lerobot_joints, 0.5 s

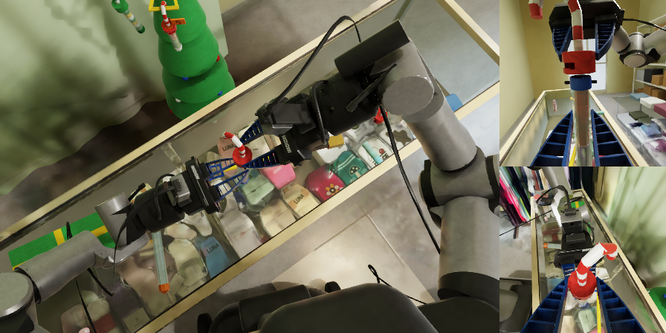R joints -58 -46 12 -101 -104 88 -127, 370 -11 283, -5 82 -57, 100 6 0, 36. L joints -66 64 -98 -96 -134 55 -108, 368 2 202, 17 -97 18, -99 -17 -1, 22. Camera 186 31 910, 25 -6 -97, -25 -97 0
{"right_j1.pos": -57.5, "right_j2.pos": -45.6, "right_j3.pos": 12.3, "right_j4.pos": -100.6, "right_j5.pos": -103.9, "right_j6.pos": 87.9, "right_j7.pos": -127.4, "right_grip.pos": 35, "left_j1.pos": -66.0, "left_j2.pos": 64.1, "left_j3.pos": -97.5, "left_j4.pos": -96.3, "left_j5.pos": -133.6, "left_j6.pos": 55.4, "left_j7.pos": -107.8, "left_grip.pos": 21}

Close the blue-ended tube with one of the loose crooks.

{"right_j1.pos": -56.5, "right_j2.pos": -45.4, "right_j3.pos": 12.6, "right_j4.pos": -101.0, "right_j5.pos": -103.5, "right_j6.pos": 87.3, "right_j7.pos": -127.8, "right_grip.pos": 0, "left_j1.pos": -66.0, "left_j2.pos": 64.1, "left_j3.pos": -97.6, "left_j4.pos": -96.3, "left_j5.pos": -133.6, "left_j6.pos": 55.4, "left_j7.pos": -107.8, "left_grip.pos": 0}
